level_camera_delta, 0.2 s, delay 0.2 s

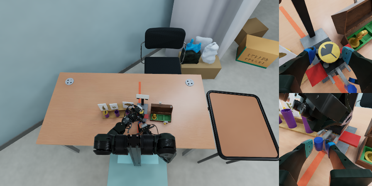R -10 1236 439, -44 16 88, 90 1 44, 21. L -2 1204 519, 52 57 64, 76 4 -65, 50. Camera 1311, -1 87 50, 100 1 0

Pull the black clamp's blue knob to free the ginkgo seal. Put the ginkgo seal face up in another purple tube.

R500500500500500500479 L500500500500500500450
